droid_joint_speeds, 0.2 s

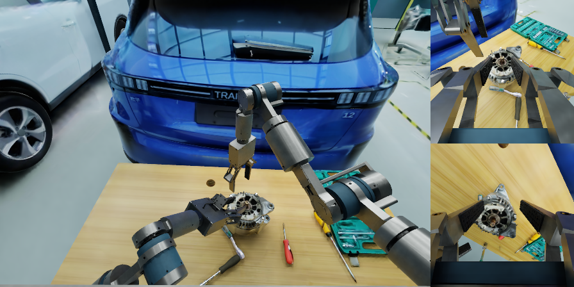R joints 165 -107 -105 -34 9 111 -20, 513 -97 184, -2 -4 -100, 67 -74 2, 73. L joints -86 -103 161 -116 26 78 -15, 406 -77 215, 55 -55 -63, -71 -70 -1, 38. Torso joints 138. Base. Camera 50 -2 818, 73 0 -68, 0 -100 1

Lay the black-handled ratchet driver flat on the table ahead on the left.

[0.00, 0.00, 0.00, 0.00, 0.00, 0.00, 0.00, 0.20, 0.00, 0.00, 0.00, 0.00, 0.00, 0.00, 0.00, 0.58, 0.000, -0.005, -0.004, 0.00]
